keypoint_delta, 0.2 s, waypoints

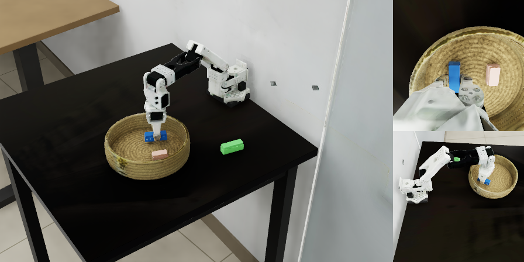R -101 824 1045, -2 100 -2, 16 -2 -99, 17. Camera 854, 0 61 79, 100 0 0

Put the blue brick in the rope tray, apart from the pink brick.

R497502502498499515503499485
